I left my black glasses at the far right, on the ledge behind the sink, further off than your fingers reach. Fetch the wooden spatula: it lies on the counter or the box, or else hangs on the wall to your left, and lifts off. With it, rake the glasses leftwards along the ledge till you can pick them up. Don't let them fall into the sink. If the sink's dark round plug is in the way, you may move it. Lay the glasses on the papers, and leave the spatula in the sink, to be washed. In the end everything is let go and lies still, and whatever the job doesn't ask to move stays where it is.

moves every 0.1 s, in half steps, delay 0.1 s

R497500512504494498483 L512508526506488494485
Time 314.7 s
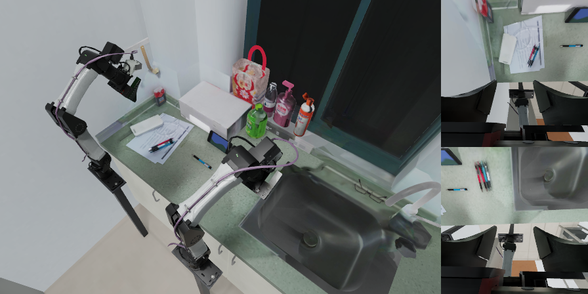C553 R522708364529589534574501433087 L388705481531587539575502434087

R493502522506488494483 L525516554510476488485
R495502523506488494490 L527516555511474486491
R491496530511482490500 L532510570517468480500
R489488536516478486500 L535508584521462478500
R488486530515480488500 L527504569519468481500
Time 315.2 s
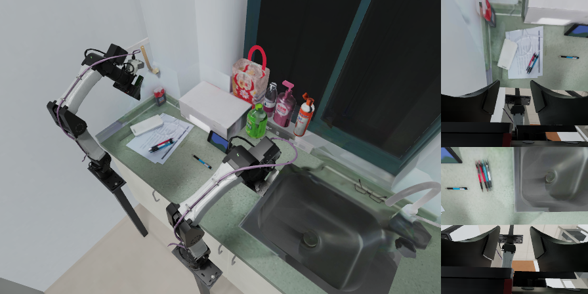C553 R521710366528589535576501436071 L392709488532584544582499443073

R488484535516478486500 L531500574521466478500
R487486539517476485500 L534502581522462473500
R482488543519472486500 L536508589524456470500
R480486547520472484500 L537506592524454466500
R482482548521472482500 L537500595526454462500
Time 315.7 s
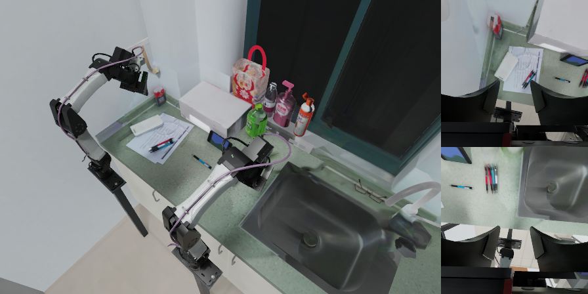C553 R519711372528586543583501445071 L397714499531576557592492461073

R479482548521472482500 L537496595528454459500
R480480547522472483500 L537494595528454459500
R480480547522472483500 L534492595528454459500
R478480545522470483500 L533486594531454458500
R476478546522470483500 L532486591531454458500
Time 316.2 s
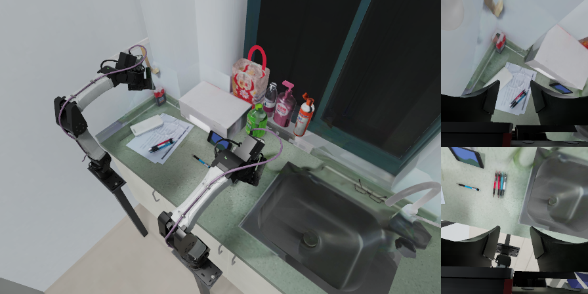C553 R515712378526580553590499457071 L402718513528564572596477483073

R476478546522470483500 L532484589531456458500
R474476545522470483500 L530480588532456457500
R472478544523470482500 L526478585532456457500
R472476544525470483500 L522478580532456457500
R471474543525470483500 L522476578533456455500
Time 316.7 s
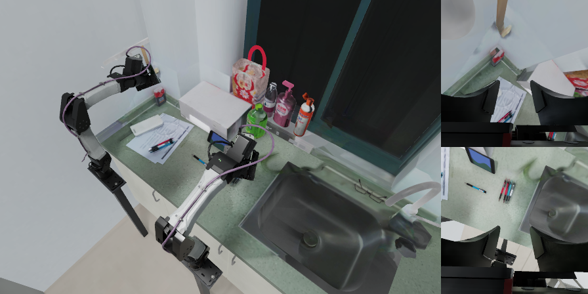C553 R510713385522574563596495473071 L407721527519547586590457504073

R471472543525472483500 L520476574533456455500
R469472542525470483500 L514476571533458455500
R467474541525470483500 L512476567533458455500
R467472541525470483500 L508478562533458455500
R465470540527470484500 L508480559533458455500
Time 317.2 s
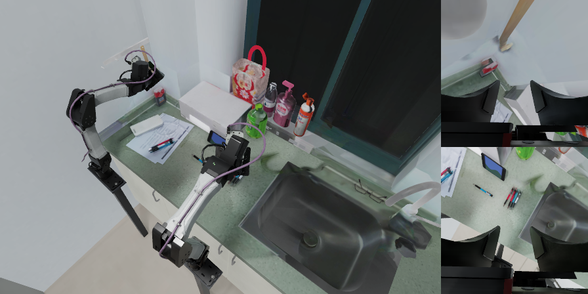C553 R505713390517568571599492485071 L409722538507533594578439515073

R464470539527472484500 L506482554533458455500
R463470536527472484500 L502484549533458455500
R461468535528470482500 L499486542533458455500
R461466535528470482500 L498490537533458455500
R460466534528470482500 L494494532534458453500
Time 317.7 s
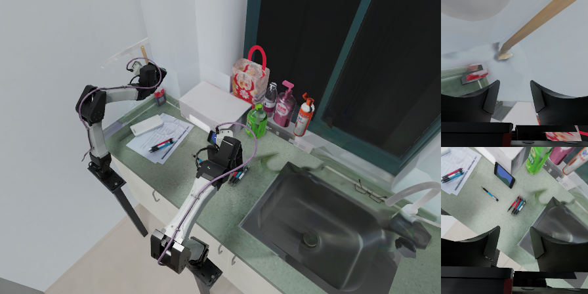C553 R499713395509561579599487498071 L411724547491518598558421520073

R458466533528470482500 L493498526534458453500
R457466530530472483500 L490500520534458453500
R459466528528472485500 L489500514534460453500
R457464527528472485500 L486502508534460453500
R457464527530472483500 L483502504535462451500
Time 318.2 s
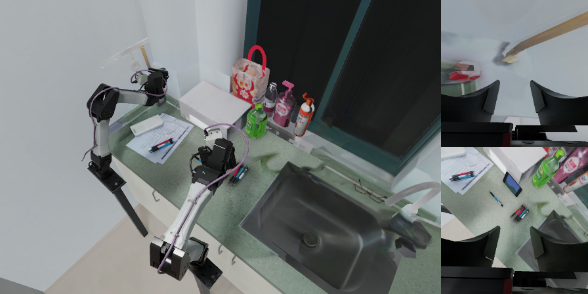C553 R491713399501553585597480511071 L411728551472507596535408517073

R456466524530472483500 L484504499534464453500
R459464519528474485500 L483504497532466457500
R467462519527478487500 L487502494529472462500
R470462517524480489500 L488498493526476467500
R474466514523482491500 L491496492524480470500
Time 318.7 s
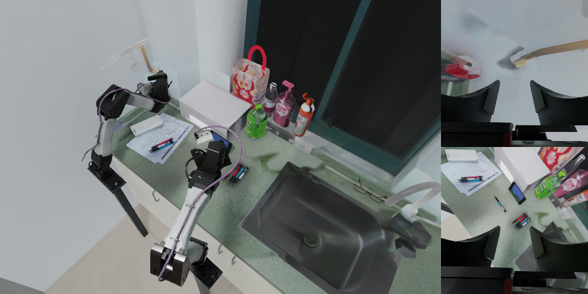C553 R485713401493546588594474521071 L408733551456501590513401507073

R474468512521482490500 L493498493522482473500
R473468509521484490500 L495504492519482477500
R472466511521484490500 L497508493517484477500
R480468509520486491500 L500502496513488482500
R486470508516490494500 L502494497511492486500
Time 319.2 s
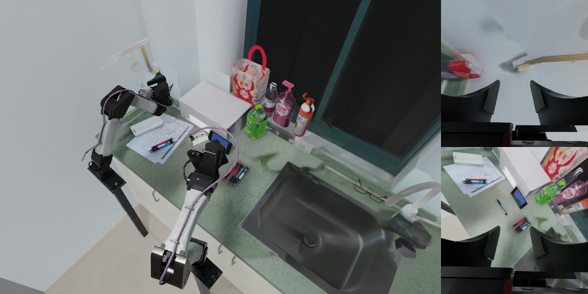C553 R482712403489542590592470525071 L406735550448498585501400499073

R489470507515492495500 L504490500509494489500
R490470505515492495500 L506492502507496493500
R490470505515492495500 L508494503506498494500
R490472505515492495500 L509496501503498495500
R490472505513492494500 L509498501
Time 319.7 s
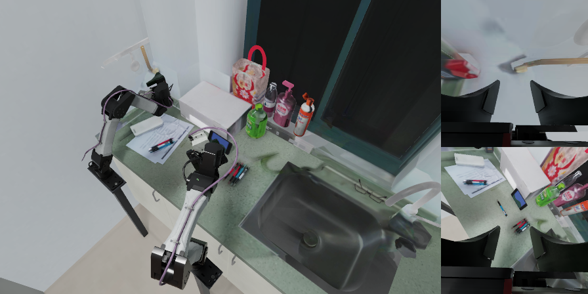C553 R481712403488541590592469526071 L405734549446498584498400496073

R491472504513492494500 L509500501
R491472504512494496500 L509500501
R491472504512494496500 L509500501
R491472504512494496500 L509500501
R491472504512494496500 L509500501
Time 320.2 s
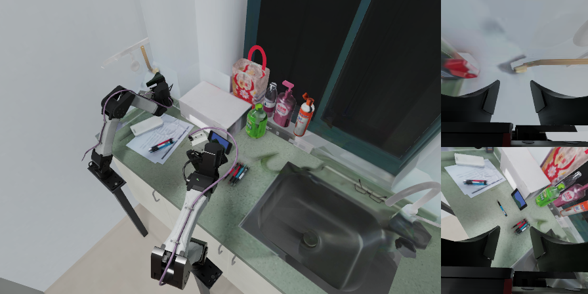C553 R481712403488541590591469526071 L405733549446498584496400495073

R491472504512494496500 L508502503
R491472504512494496500 L506508502
R492474505512494496500 L502512501
R493480503509494496500 L502512501
R496488502507496497500 L502510501
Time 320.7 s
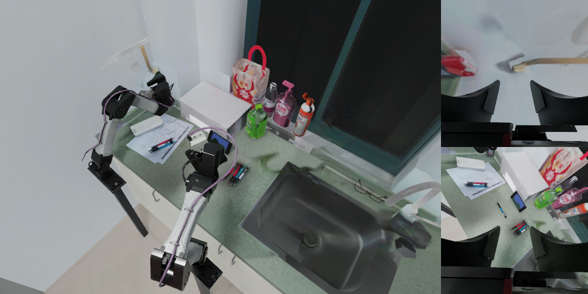C553 R481709403487538592591467526071 L406732549445497584495400493073

R498494503 L502510501
R499496502 L502510501
L502510501
L502508501
L502504501
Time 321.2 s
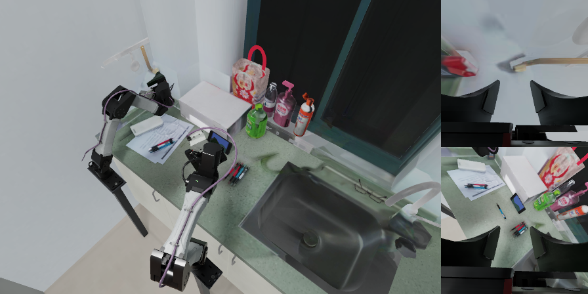C553 R480709403487537592590466527071 L406733549445498584495400494073

hold
hold
hold
hold
hold
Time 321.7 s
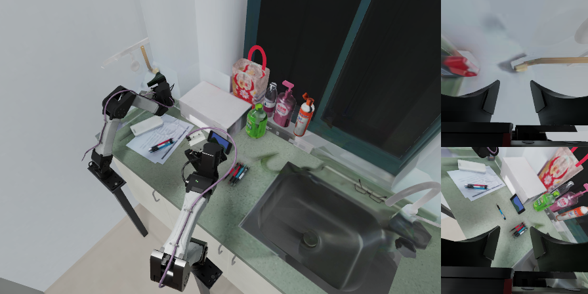C553 R480708403486536592590466527071 L406734549445498584496400495073

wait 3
L492490521
L488480535
L485476543
L477484544
L476496542
L483504539498504503500
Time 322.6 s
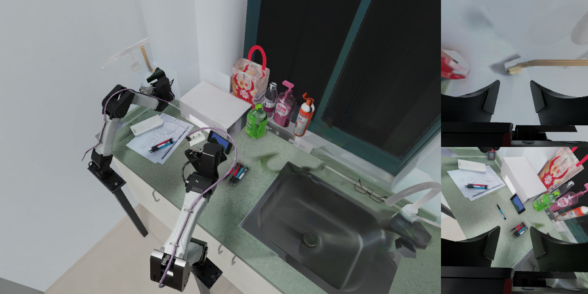C553 R480708403486536592590466527071 L405729554443497582494400493073

L490506531498506503500
L493504529498508503500
L492502528499508502500
L489500529499506502500
L488500530500506500500
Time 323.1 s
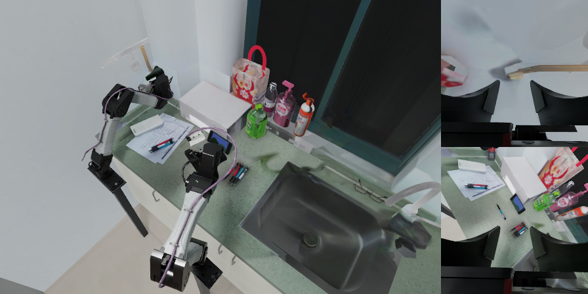C553 R480708403486536592590466527071 L403729558443498582495400494073

L490502527499506502500
L493502522499506502500
L495502516500506500500
L496502514500506500500
L497500512502506501500
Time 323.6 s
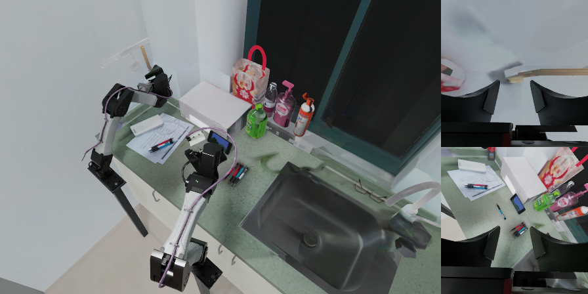C553 R480708403486536592590466527071 L402729560443498582496400495073

L497500512502506501500
L497500512502506501500
L497498512502506501500
L495496511502506501500
L495496511502506501500
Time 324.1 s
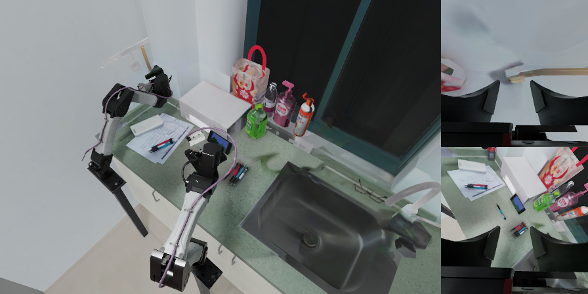C553 R480708403486536592590466527071 L402730560443498582496400495073

L495496511502506501500
L495496511
L495496511
L495496508
L497496505
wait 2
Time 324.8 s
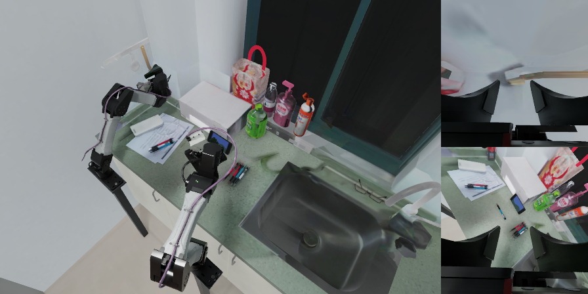C553 R480708403486536592590466527071 L401730562445498583496400495073

hold
hold
hold
hold
hold
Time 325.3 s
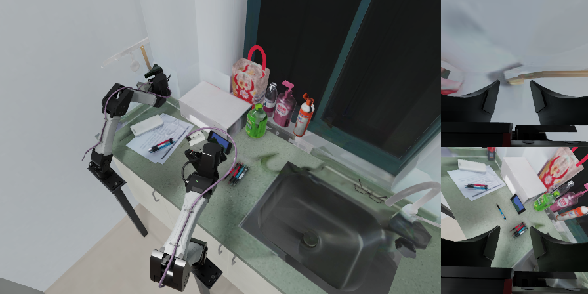C553 R480708403486536592590466527071 L401729562445498584496400495073

L497500501501500498460
L495500504501500498460
L495500504500500500460
L496504502497500501461
L497504501497500501461
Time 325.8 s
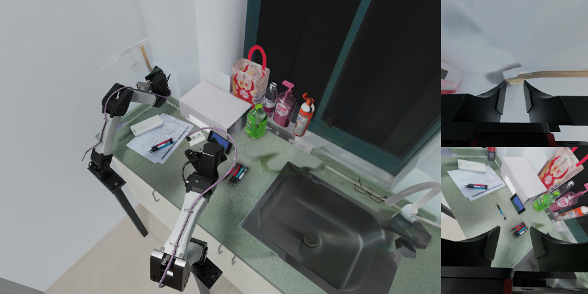C553 R480708403486536592590466527071 L401729562445497584495400493040

L497504501497500501461
L497504501
L497504501
L497504501
L497504501
L497504501
L497504501
L497504501
L496504500
L496504500
L496504500
L496504500
L505496492
L516488482
L524478473
L531472465
L525472468
L523472472
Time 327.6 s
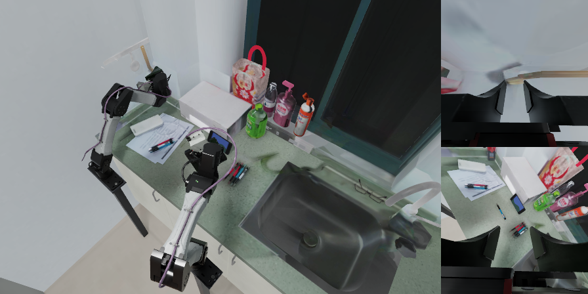C553 R480708403486536592590466527071 L402729561445498584496400495040

L523474474
L524474477
L524474477
L523474479
L523474479
L524474477
L524474477
L524474477
L524474477
L524474477
L522476481
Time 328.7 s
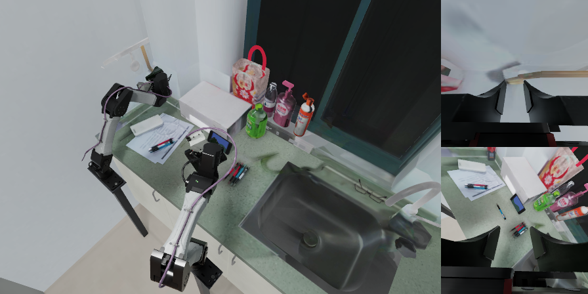C553 R480708403486536592590466527071 L402728560444498583495400495040

L512484489
L494488498
L483484504504496498490
L482484505505496496490
L482484505505496496490
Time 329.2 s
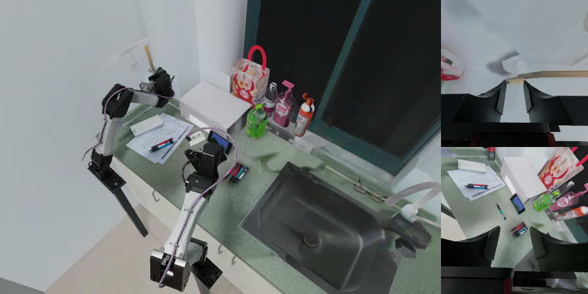C553 R480708403486536592590466527071 L407727558446499584497400497040

L482484505505496496490
L482484505505496496490
L482484505505496496490
L482484505505496496490
L485484505505496496490
L489484502505498496490
L496472476505510496490
L503460450505522496490
L509452433505528496490
L516444430510538492490
L524450425510544492490
L522464438508540491490
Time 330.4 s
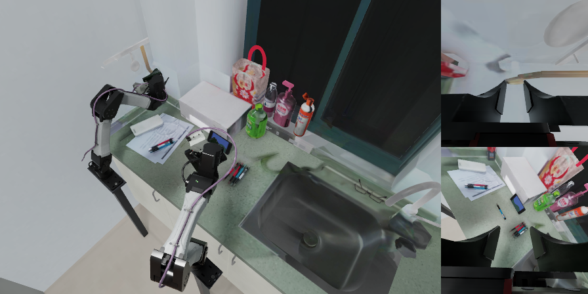C553 R480708403486536592590466527071 L404722546456500590499400499040

L527468442507544493490
L534470439508550495490
L554486437505554503490
L577488442504556509490
L598494450506556516490
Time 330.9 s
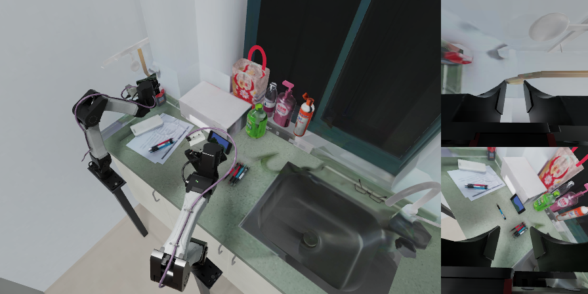C553 R480708403486536592590466527071 L407719533480501598500400501040

L603500449506556520490
L599502449508552524490
L595494447511550524490
L571484459512538515490
L567480457515536514490
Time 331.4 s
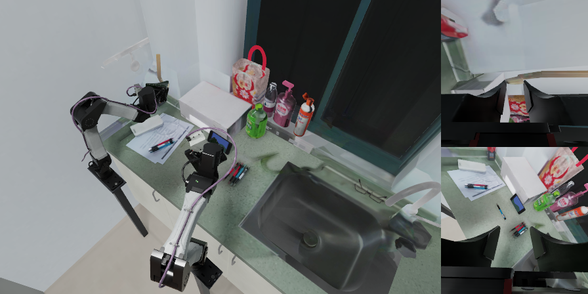C553 R480708403486536592590466527071 L423724523510503599517401501040

L570482452516538515490
L559482459517532511490
L565482454519534512490
L569480451520536513490
L557478458518532509490
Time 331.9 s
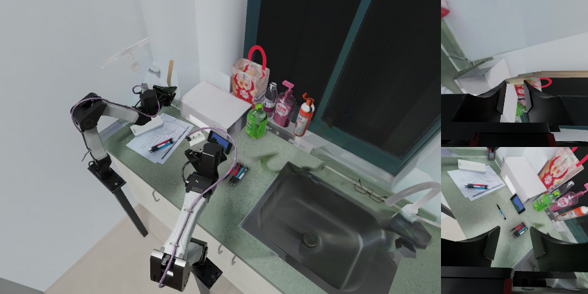C553 R480708403486536592590466527071 L434726516529503596530405494040

L562482451520534510490
L565486446522536514490
L555484454521532508490
L562484447522534509490
L562488442524536511490
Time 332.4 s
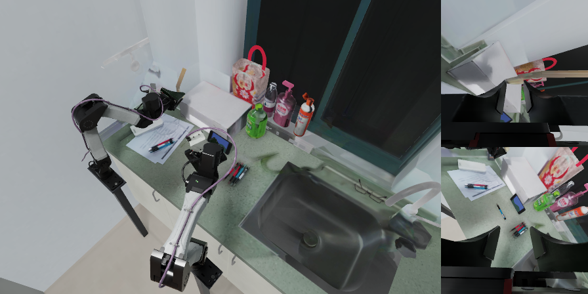C553 R480708403486536592590466527071 L444727507546503589539410482040

L554490452521530508490
L559494445522534509490
L559498440526536512490
L550498451522530507490
L555502443522534509490
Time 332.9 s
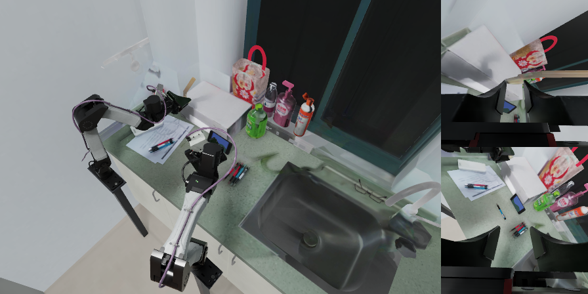C553 R480708403486536592590466527071 L453727497562501578543416467040

L558508438526536512490
L549506448523530508490
L553510439525534509490
L553510434527536510490
L544508445523530505490
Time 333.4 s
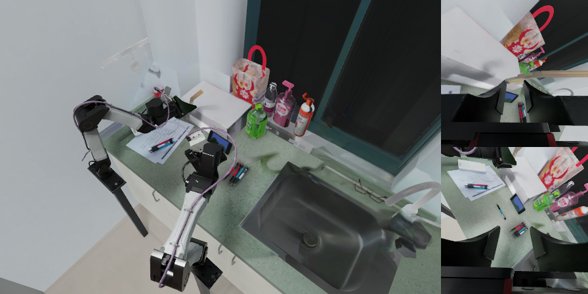C553 R480708403486536592590466527071 L460728486575500566544425450040

L547510437525532506490
L547510430529536507490
L540508445524530503490
L542510434527534503490
L540510429531536503490
